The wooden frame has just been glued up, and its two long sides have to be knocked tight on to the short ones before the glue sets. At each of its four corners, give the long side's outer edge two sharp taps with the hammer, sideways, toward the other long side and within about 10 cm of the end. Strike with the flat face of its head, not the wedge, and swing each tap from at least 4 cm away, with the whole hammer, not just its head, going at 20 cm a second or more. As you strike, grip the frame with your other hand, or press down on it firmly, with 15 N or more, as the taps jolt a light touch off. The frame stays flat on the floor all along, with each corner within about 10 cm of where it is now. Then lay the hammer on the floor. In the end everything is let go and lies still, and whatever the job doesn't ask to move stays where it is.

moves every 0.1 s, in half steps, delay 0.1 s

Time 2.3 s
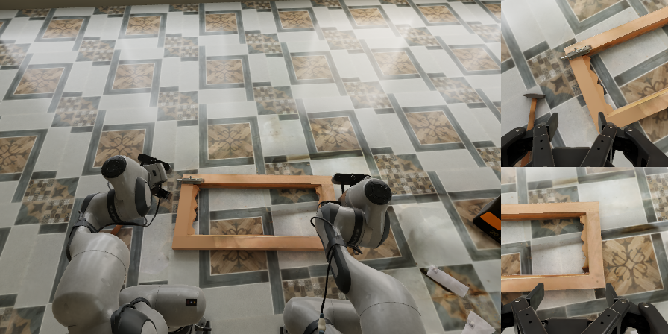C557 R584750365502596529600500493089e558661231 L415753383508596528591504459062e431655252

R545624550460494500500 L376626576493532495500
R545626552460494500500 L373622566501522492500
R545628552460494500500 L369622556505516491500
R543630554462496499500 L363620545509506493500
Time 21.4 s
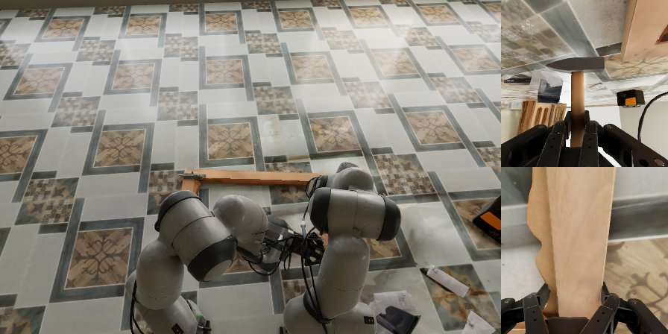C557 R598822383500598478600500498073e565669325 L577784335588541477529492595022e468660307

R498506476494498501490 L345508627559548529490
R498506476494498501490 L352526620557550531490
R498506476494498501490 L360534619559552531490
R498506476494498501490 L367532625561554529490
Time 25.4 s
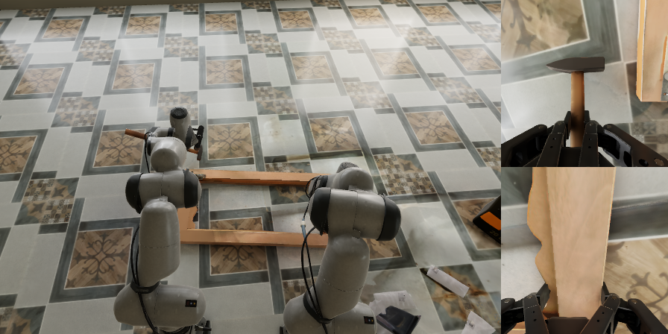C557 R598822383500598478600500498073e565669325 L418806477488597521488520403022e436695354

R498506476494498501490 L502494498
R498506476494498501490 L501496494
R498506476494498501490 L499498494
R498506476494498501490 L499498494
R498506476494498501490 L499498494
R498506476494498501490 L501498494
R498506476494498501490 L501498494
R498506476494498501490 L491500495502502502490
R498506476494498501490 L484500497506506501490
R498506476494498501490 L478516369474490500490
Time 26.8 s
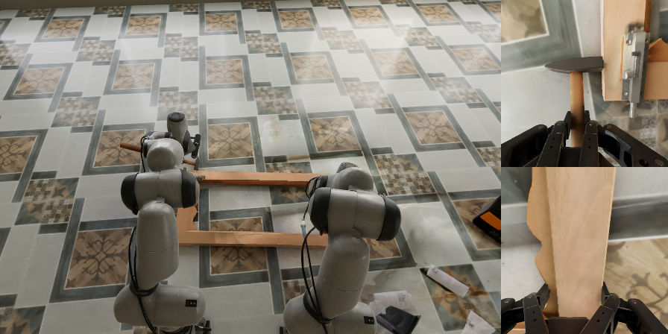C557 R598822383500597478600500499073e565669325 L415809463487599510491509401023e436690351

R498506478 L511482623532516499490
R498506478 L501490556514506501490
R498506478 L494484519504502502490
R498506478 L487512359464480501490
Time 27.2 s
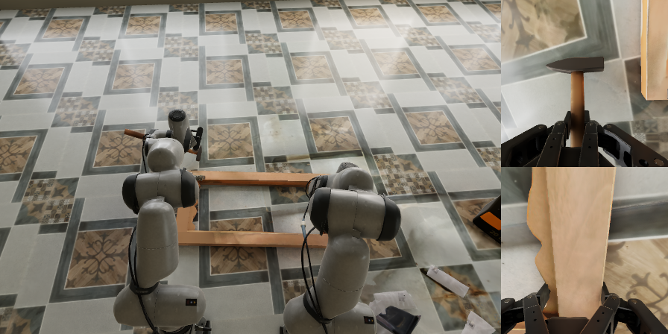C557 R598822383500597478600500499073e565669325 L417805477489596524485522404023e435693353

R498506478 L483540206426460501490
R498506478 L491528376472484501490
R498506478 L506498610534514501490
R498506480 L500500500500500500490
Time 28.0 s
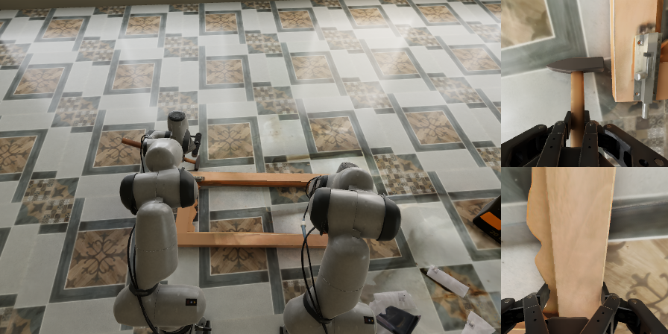C557 R598822383500597477600500500073e565669325 L416809464488599510490508401022e435690351

R498506480 L499494492
R498506480 L499494492
R498506480 L494482505510496501490
R498506480 L489470515522496500490
R498506480 L509432511522496500490
R498506480 L532402499516498499490
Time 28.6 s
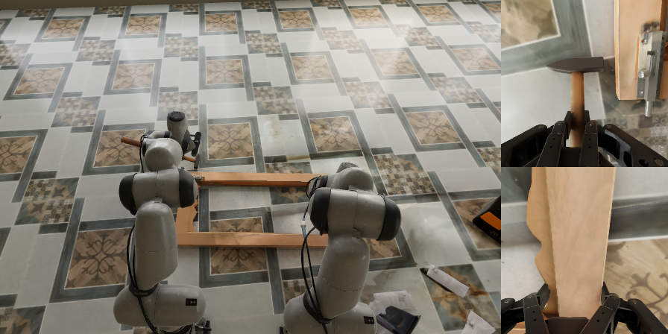C557 R598822383500597477600500500073e565669325 L415807466487598514490513401022e435688350

R498506480 L587398482512498495490
R498506480 L636408472511498493490
R498506480 L675442460511496491490
R498506480 L691472454511496489490
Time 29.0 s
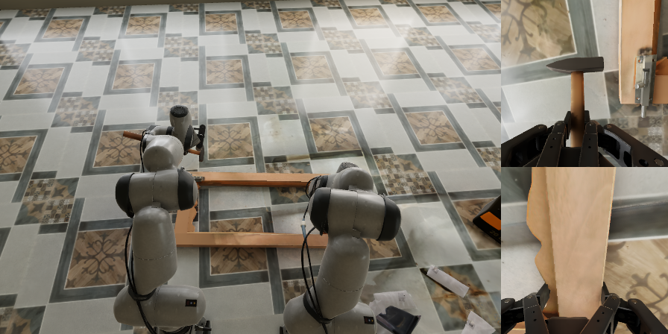C557 R598822383500597477600500500073e565669325 L427793466490597520491520402022e438680345

R498506480 L691494456513496489490
R498506480 L683506459513496489490
R498506480 L676508466513496489490
R498506480 L674506472515496489490
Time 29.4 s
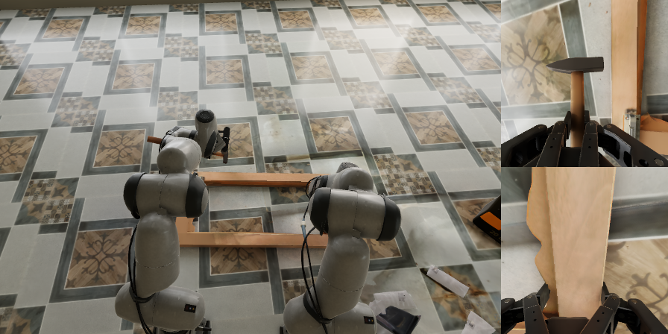C557 R598822383500597477600500500073e565669325 L457791460495597524492524403022e446675339

R498506480 L675504482515496489490
R498506480 L678502490515496489490
R498506480 L681504500515494489490
R498506480 L682508514515494489490
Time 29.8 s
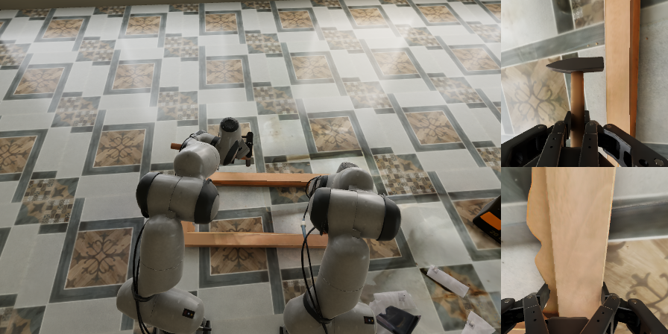C557 R598822383500597477600500500073e565669325 L485791456500596529494529405022e455674337

R498506480 L683514529517494488490
R498506480 L685518547517496488490
R498506480 L686524561517496488490
R498506480 L687526569517496486490
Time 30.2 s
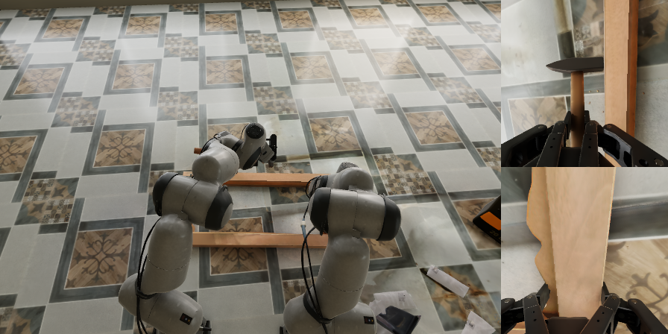C557 R598822383500597477600500500073e565669325 L513791454505594534496534406022e464678337

R498506480 L689530573517494488490
R498506480 L691532573517494488490
R498506480 L691544573515494489490
R498506480 L693554571515496491490
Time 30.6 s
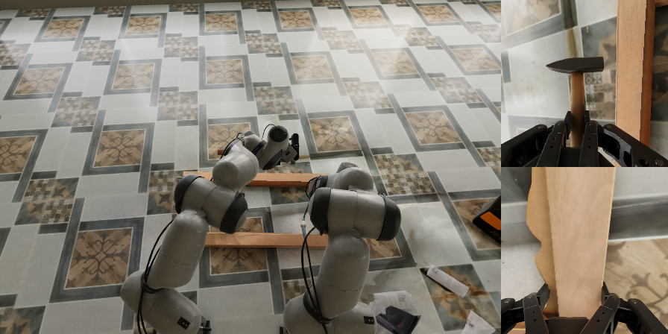C557 R598822383500597477600500500073e565669325 L540793459510591539499539408022e475691341

R498506480 L661580566515496491490
R498506480 L632602560513496493490
R498506480 L583586551512496495490
R498506480 L550558542510498495490
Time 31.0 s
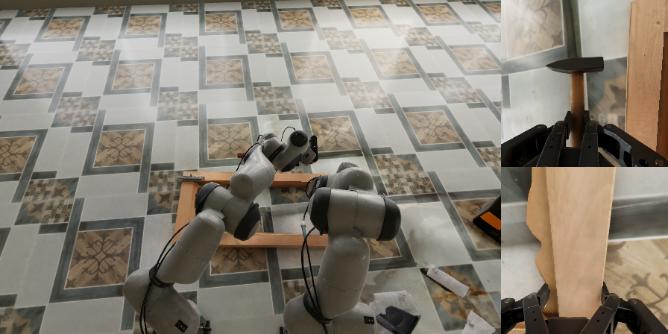C557 R598822383500597477600500500073e565669325 L561802463513590542502542409022e484710344

R498506480 L529526533510498495490
R498506480 L518504526508498497490
R498506480 L516496519506498497490
R498506480 L515500513
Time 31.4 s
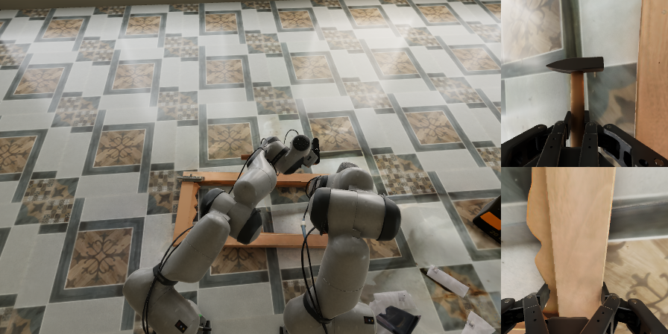C557 R598822383500597477600500500073e565669325 L564807467513589544502544410022e486722346

R498506480 L515504509
R498506480 L515504507
R498506480 L512500503
R498506480 L508494503
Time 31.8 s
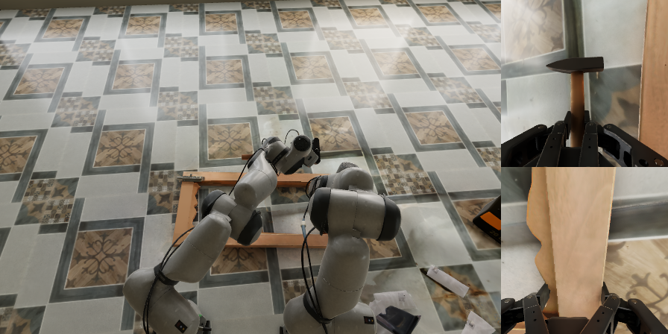C557 R598822383500597477600500500073e565669325 L565808468513588545503545411022e486725346

R498506480 L504492502
R498506480 L500494502
R498506480 L498498500
R498506480 L498500498
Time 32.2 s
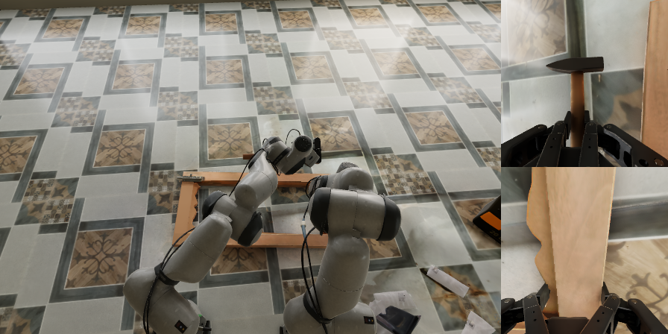C557 R598822383500597477600500500073e565669325 L566807469513587547503547412022e486726346

R498506480 L498502496
R498506480 L498502496
R498506480 L498502496
R498506480 L498502496
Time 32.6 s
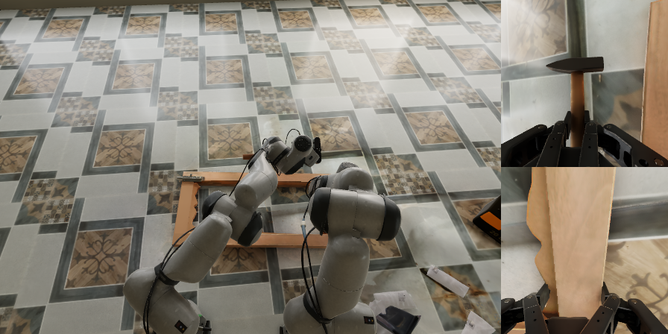C557 R598822383500597477600500500073e565669325 L566807469514588546504546411022e486726346

R498506480 L498502496
R498506480 L498502496
R498506480 L498502496
R498506480
R498506480
R498506480 L500496500
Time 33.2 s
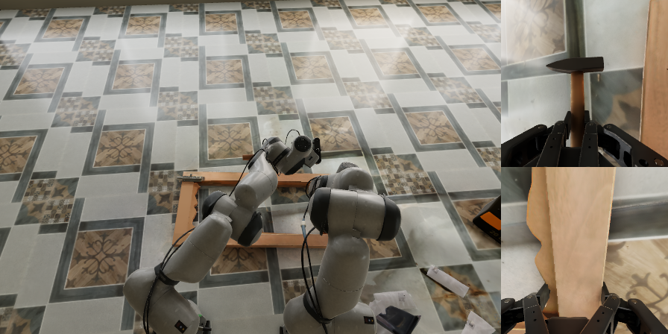C557 R598822383500597477600500500073e565669325 L566808468513588546503546411022e486726346

R498506480 L500494500
R498506480 L500494500
R498506480 L502498502
R498506480 L503502506
R498506480 L511532405461494493490
R498506480 L516536370451492492490
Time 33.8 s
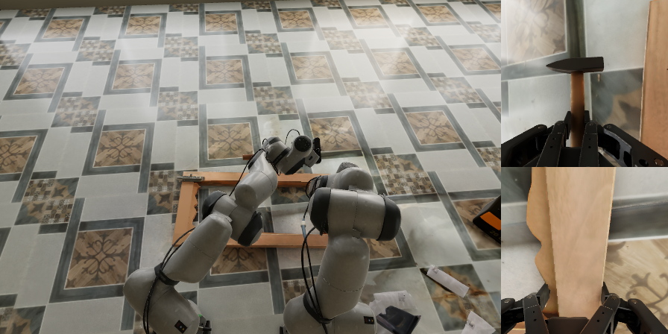C557 R598822383500597477600500500073e565669325 L566808468514588545504545411022e486725346

R498506480 L529560248408488486490
R498506480 L507518425474500498490
R498506480 L480484586533508509490
R499506490 L479478641556516515476
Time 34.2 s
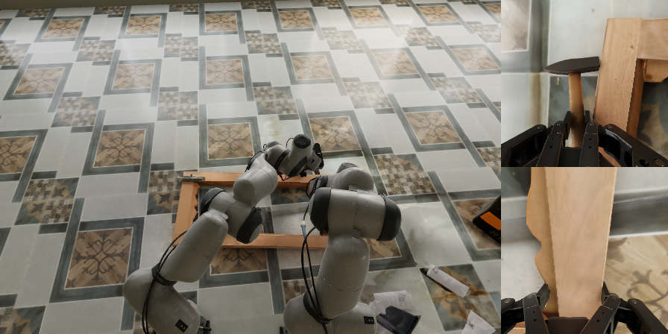C557 R598822381499597476600501499073e565669325 L569813453517595526511525404023e486720345

R499506490 L486484628551512513478
R499506490 L502490592537510509478
R499506490 L517492531516506503478
R499506490 L525486488500502500490
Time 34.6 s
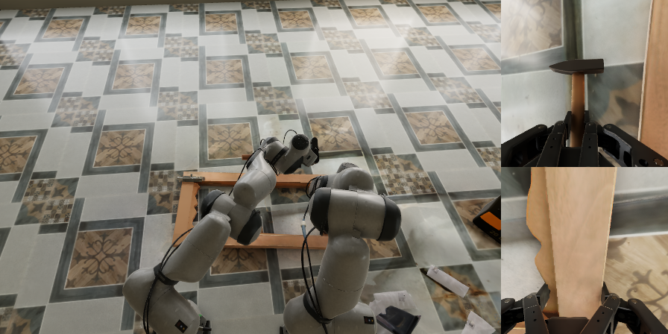C557 R598822381499597476600501499073e565669325 L564809468513589543505543410022e486725346

R499506490 L535526352449494493490
R499506490 L528528347447492493490
R499506490 L530560238407488488490
R499506490 L500518432478498500490
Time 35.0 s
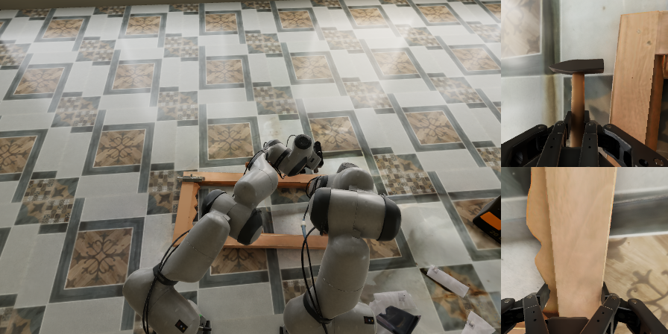C557 R598822381499597476600501499073e565669325 L569813454516595528509527404023e486722345

R499506494 L475488601539508508477
R500506500 L476486633556514515476
R500506500 L478454592543512510478
R500506500 L484426528520508504478
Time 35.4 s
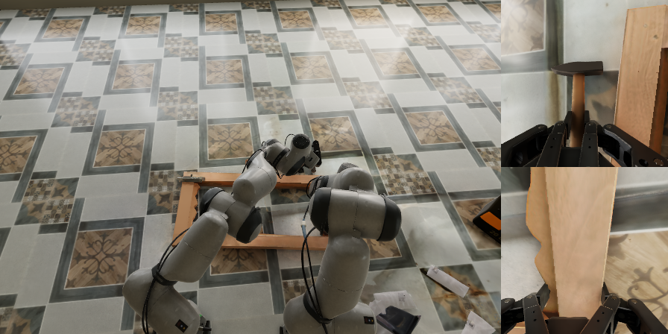C557 R598822380499597475600501499073e566669325 L565810462515592537507537407022e485717345

R500506500 L476422462506510499478
R500506500 L468434441500508500490
R500506500 L444444397492510497490
R500506500 L425466358485512493490
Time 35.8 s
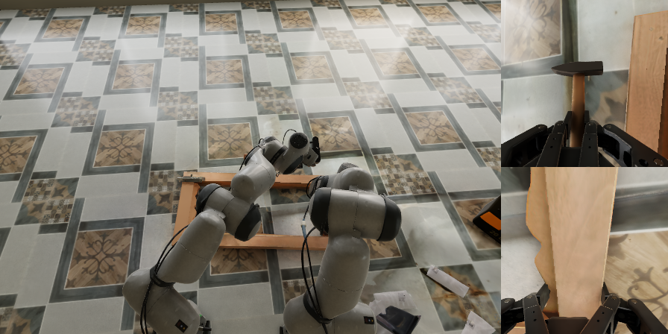C557 R598822380499597475600501499073e566669325 L564801460518590540506540408022e483708344

R500506500 L408482330481514492490
R500506500 L392506305477514492490
R500506500 L380534284471516493490
R500506500 L377568274471516493490
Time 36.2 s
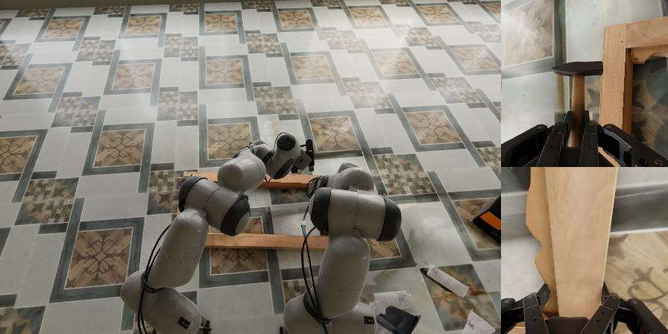C557 R598822380499597475600501499073e566669325 L557793445527590535504535406022e474688339

R500506500 L382580280473516492490
R500506500 L406598326481512492490
R500506500 L430610374487508491490
R500506500 L461592427493506493490
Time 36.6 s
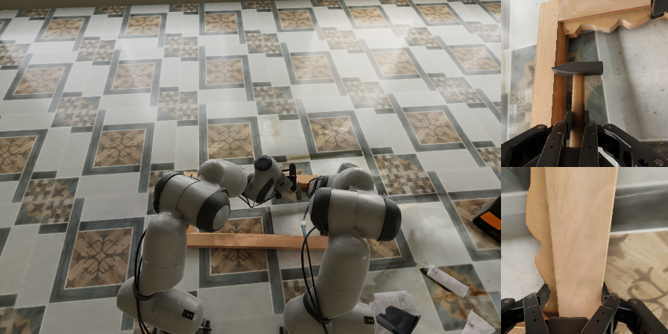C557 R598822380499597475600501499073e566669325 L540808414532593519498521402022e461676336

R500506500 L487572463497504492490
R500506500 L510540495501502494490
R500506500 L519520506
R500506500 L519512506
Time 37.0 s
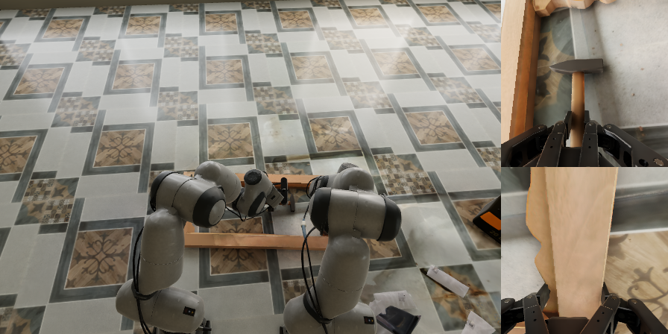C557 R598822380499597475600501499073e566669325 L534818406533593517497519402022e459678339

R500506500 L519508506
R500506500 L519508506
R500506500 L519508508
R500506500 L515508509
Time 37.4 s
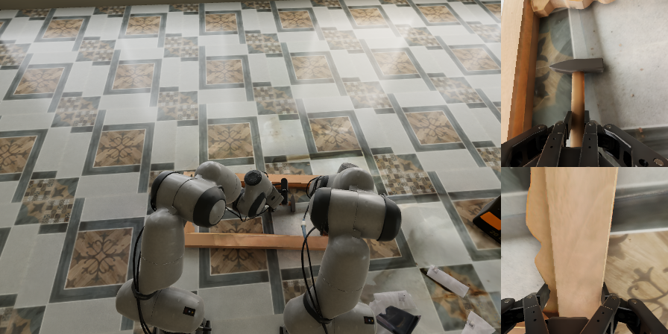C557 R598822380499597475600501499073e566669325 L535818406534593517496519402022e459678339

R500506500 L513506511
R500506500 L509504509
R500506500 L505502508
R500506500 L501500506
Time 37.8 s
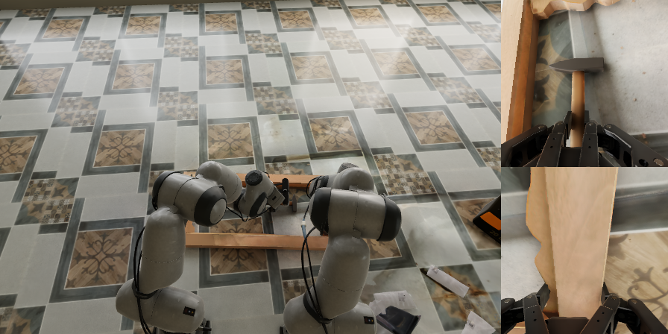C557 R598822380499597475600501499073e566669325 L537819407535592517496519402022e459679340

R500506500 L498498502
R500506500 L498496500
R500506500 L498496500
R500506500 L498496500
R500506500 L498496500
R500506500 L498496500
R500506500 L498496500
R500506500 L498496500
R500506500 L498496500
R500506500502500496516 L498496500500500500536
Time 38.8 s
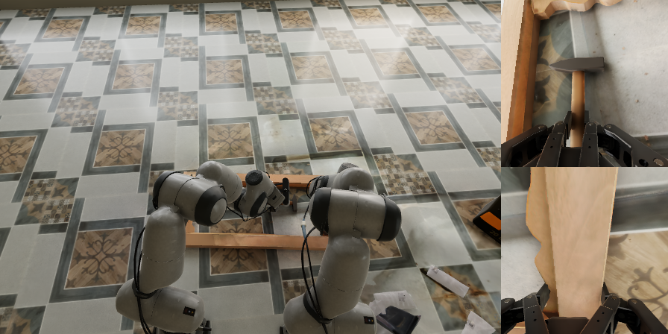C557 R598822380499597475600501499073e566669325 L537820407535592517496519402022e459680341

R500506500502500496516 L498496500500500500536
R500506500502500496516 L498496500500500500536
R500502502502500496509 L495500494498500500526
R503492506 L495504492498500500517
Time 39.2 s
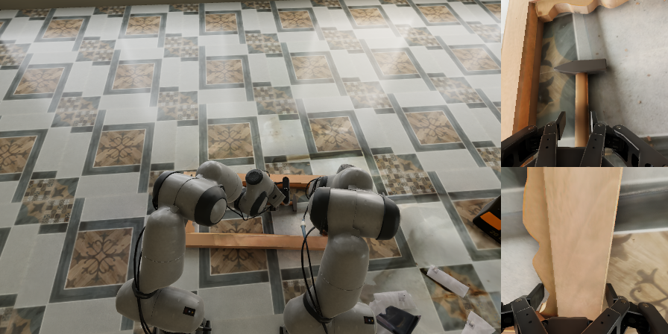C557 R598824379499597474600501500089e565670326 L537818408535592518497520402046e459680340

R503482506 L493508491498500500507
R504480504 L493508491
R504480502 L495506490
R504484500 L495504494
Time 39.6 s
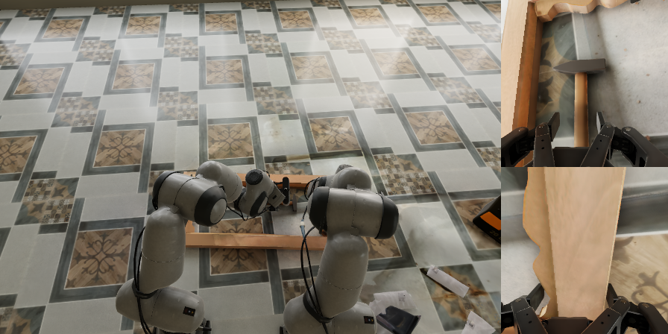C557 R597825380500597475600500499089e565671326 L537819408535592518496520402058e459680340

R502488496 L498502498
R499494492
R497498490
R497500492
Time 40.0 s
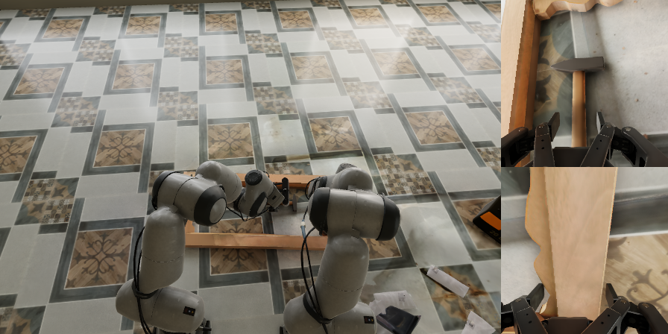C557 R598823381501597476600499499089e565669325 L536819407535592517497520402058e459680340

R497474494 L500472500
R500446498 L500446500
R500398500 L498398500
R498360502 L494360497
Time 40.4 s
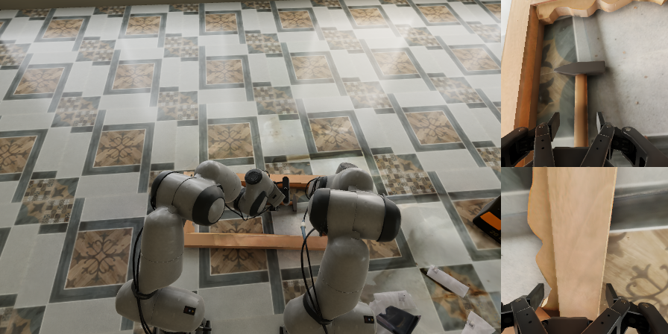C557 R598819380501597474600499500089e565668322 L538816408537591518497520402058e457678339

R496352502 L489350493
R496358500 L485356489499498506500
R496406498 L482404484496496504500
R496452496 L486450483496496504500
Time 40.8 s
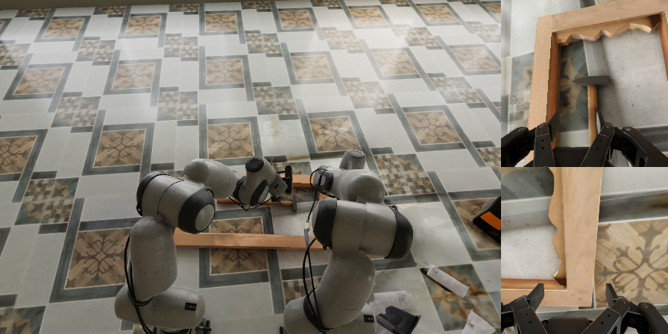C557 R598799381501597475600499499089e564660311 L538796409536591518495521402058e453669331

R498488496 L490484483494496503500
R498506498 L495500486494496501500
R500510502 L497502492494496499500
R501508506 L500500496
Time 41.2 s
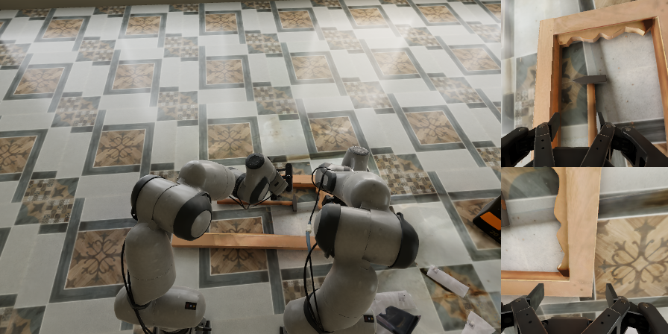C557 R598794379500597475600500499089e564657306 L537792408535592518495521402058e452665327

R501506508
R503506508
R503506508 L502496500
R505504508 L502496502
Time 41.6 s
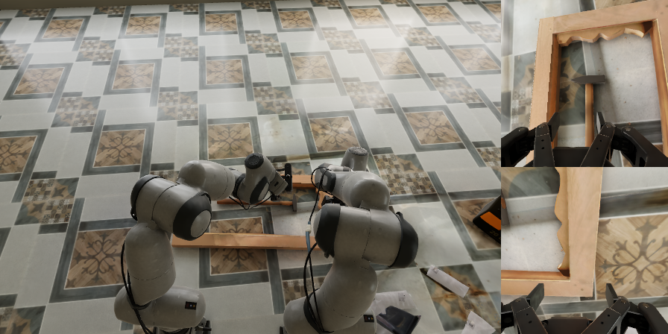C557 R597795379500597475600500499089e564657307 L536792407535592517497519402058e452665327

R505502510 L500496502
R503500510 L500496504
R503500508 L500496504
hold
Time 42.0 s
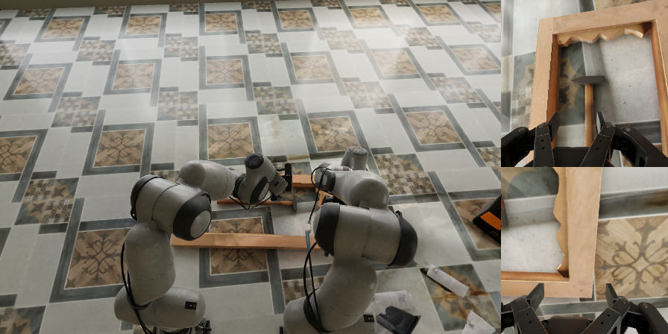C557 R598795380501597475600499499089e564658307 L537792407535592517497519402058e452665326

hold
hold
hold
hold
